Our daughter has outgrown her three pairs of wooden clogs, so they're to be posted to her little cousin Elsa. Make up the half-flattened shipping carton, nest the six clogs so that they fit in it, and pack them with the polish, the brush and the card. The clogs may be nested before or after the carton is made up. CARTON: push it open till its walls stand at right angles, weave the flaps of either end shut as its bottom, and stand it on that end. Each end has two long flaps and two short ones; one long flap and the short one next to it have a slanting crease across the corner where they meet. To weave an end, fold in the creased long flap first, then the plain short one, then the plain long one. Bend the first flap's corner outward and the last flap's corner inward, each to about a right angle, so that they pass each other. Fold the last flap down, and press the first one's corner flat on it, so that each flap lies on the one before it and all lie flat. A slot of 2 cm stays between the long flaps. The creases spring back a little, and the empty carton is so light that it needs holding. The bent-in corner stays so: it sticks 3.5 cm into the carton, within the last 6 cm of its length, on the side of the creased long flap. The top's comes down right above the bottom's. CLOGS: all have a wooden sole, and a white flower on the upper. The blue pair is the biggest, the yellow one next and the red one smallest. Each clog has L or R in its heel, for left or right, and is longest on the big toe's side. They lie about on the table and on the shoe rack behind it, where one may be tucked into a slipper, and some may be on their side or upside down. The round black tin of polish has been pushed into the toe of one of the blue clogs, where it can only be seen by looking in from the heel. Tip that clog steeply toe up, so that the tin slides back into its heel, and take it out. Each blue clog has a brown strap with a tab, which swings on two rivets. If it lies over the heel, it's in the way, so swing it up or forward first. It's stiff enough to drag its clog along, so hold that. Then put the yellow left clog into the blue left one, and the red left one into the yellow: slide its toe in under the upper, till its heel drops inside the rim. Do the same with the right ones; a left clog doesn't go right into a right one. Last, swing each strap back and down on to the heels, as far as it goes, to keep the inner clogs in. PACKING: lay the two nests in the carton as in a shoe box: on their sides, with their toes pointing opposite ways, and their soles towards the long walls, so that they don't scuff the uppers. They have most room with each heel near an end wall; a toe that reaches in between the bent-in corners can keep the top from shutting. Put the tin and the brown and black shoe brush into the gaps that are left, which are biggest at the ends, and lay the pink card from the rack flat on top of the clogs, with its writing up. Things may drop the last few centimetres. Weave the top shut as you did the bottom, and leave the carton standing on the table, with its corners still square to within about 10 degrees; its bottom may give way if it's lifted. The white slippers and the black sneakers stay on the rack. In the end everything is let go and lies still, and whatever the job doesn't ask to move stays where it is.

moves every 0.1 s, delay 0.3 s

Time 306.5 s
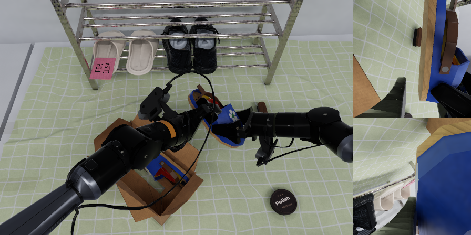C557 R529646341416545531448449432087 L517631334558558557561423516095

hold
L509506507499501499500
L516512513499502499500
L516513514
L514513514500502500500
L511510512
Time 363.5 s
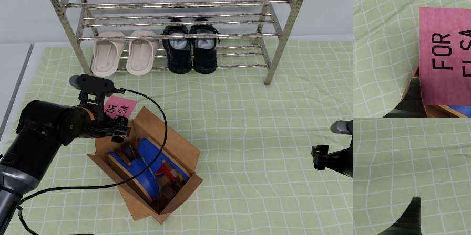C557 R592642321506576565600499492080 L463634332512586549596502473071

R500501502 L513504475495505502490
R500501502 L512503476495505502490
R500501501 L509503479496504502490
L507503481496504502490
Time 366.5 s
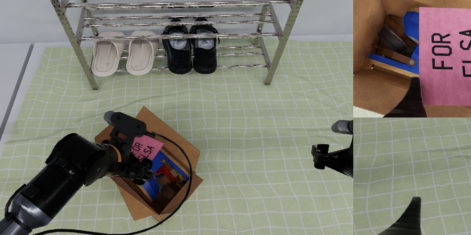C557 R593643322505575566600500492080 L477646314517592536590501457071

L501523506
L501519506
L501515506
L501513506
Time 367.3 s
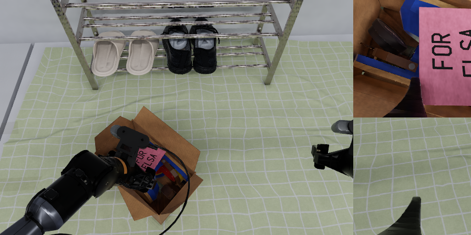C557 R593643322505575566600500492080 L477659315518591538590500457071

L500509505
L500506505
L500505504
L500505503499498501514
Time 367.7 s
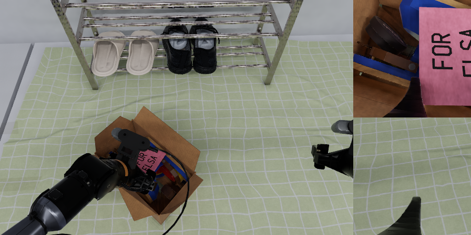C557 R593643322505575566600500492080 L477662315518591538590500457071

L499505503499498501513
L499505503499498501511
L500503503
L501501502
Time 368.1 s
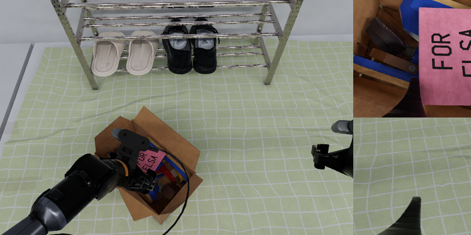C557 R593643322505575566600500492080 L477662315517591538590500457082

hold
hold
hold
hold
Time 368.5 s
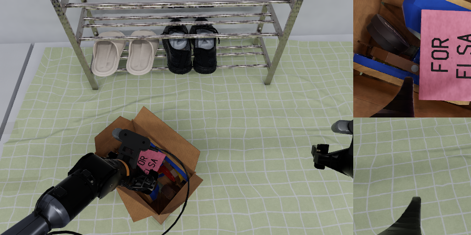C557 R593643322505575566600500492080 L477663316516591537591501458082

hold
L501483501
L500468501
L500453499
L499446497
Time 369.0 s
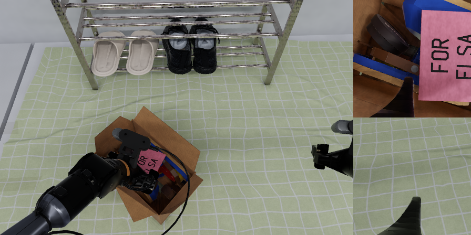C557 R593643322505575566600500492080 L477663316516591538591501459082

L503445485500505500500
L507447473499508500500
L511464461498512500460
L512479456498513500460
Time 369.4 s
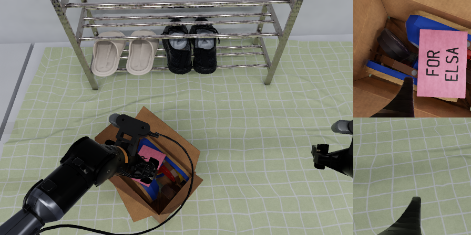C557 R593643322505575566600500492080 L478649318516591538591501459082

L512491457498513500460
L508495468499509500460
L505498472498507500463
L504499475498506500480
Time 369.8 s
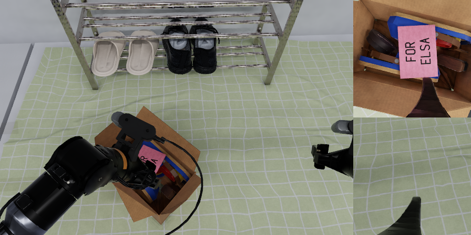C557 R593643322505575566600500492080 L482637308520591536586501449043

L503499477499506500500
L502499480499505500500
L500500483499504500500
L499500485499503501500
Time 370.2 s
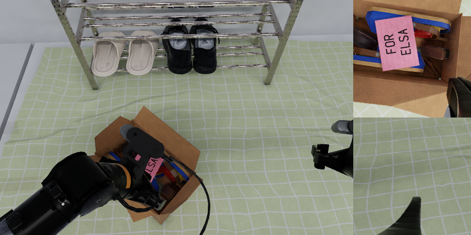C557 R593643322505575566600500492080 L486636299524591533581500441000

L498500487499503501500
L498500488
L498499488500503500500
L498500489
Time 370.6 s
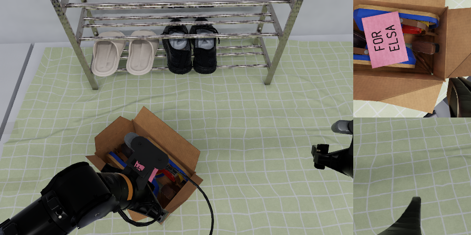C557 R593643322505575566600500492080 L488636295526592531578499437000

L497500492
L496500494
L495500496
L495501497
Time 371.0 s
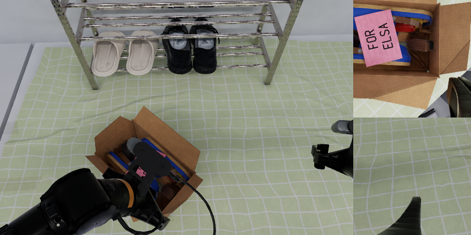C557 R593643322505575566600500492080 L489636292527591530576499435000

L495501497
L495500497
L496500497
L497500498
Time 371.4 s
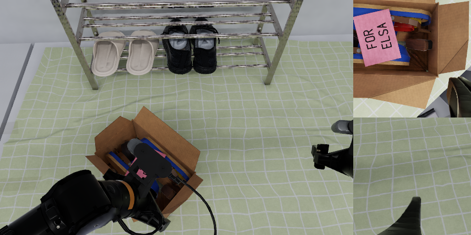C557 R593643322505575566600500492080 L489636292527591530576499435000

L498501499
hold
hold
hold
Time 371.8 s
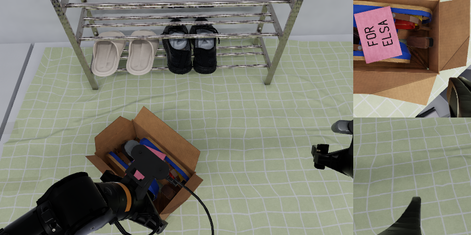C557 R593643322505575566600500492080 L488636291527592530576499435000

hold
L494513500498502503500
L487527500495505505500
L488527501495505505500
L490528500494505504500
L491530500494505504500
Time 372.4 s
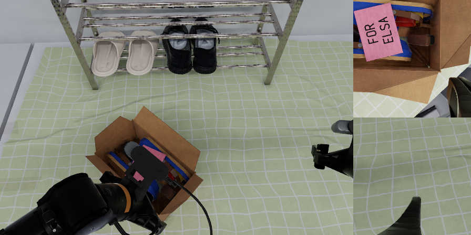C557 R593643322505575566600500492080 L487638291525593529575500434000

L492532498492503506500
L495531497491502507500
L494529496493500505500
L490528495496498502500
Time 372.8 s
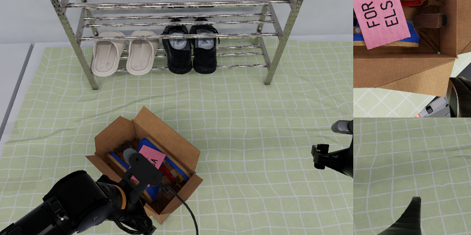C557 R593643322505575566600500492080 L482648290519596521572501430000

L491526499498497500500
L493521503500496499500
L497516507500496498500
L499515509500496499500
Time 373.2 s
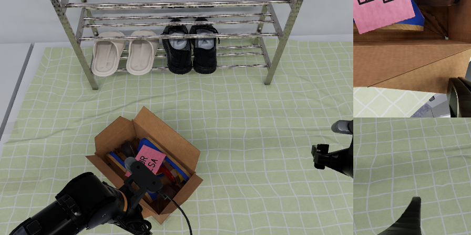C557 R593643322505575566600500492080 L477658288513598514572500431000

L501513511500496499500
L502514513500496500500
L502511511500497500500
L501508507
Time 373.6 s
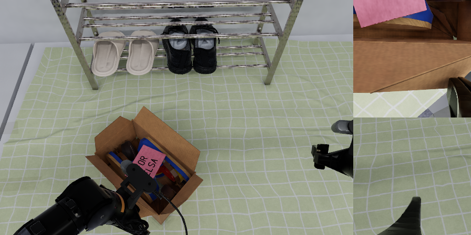C557 R593643322505575566600500492080 L476662289514598515575499434000

L502486504501499499500
L502464503502500498500
L517456496504507496500
L530456489505514494500
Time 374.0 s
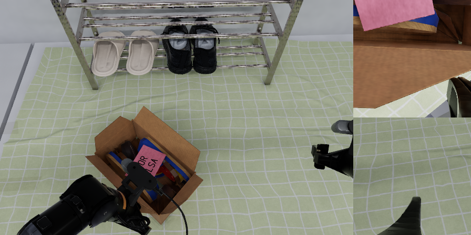C557 R593643322505575566600500492080 L476664291513598515576500435000

L539469484503518495500
L542479484502517497500
L537487487501515498500
L537500489498513501500
